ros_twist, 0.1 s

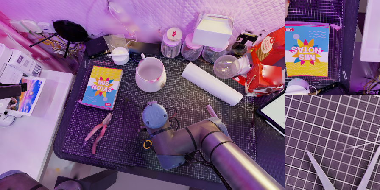R 365 12 20, 0 -1 -100, 28 -96 0, 88. L 371 420 426, 50 2 -87, -1 100 2, 88. Camera 262 -8 820, 31 13 -94, 17 -98 -8

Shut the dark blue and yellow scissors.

right_twist: {linear: {x: -0.005, y: -0.003, z: 0.002}, angular: {x: 0.00, y: -0.04, z: 0.01}}
right_gripper: {position: 0.088}
left_twist: {linear: {x: 0.000, y: 0.000, z: 0.000}, angular: {x: 0.00, y: 0.00, z: 0.00}}
left_gripper: {position: 0.088}
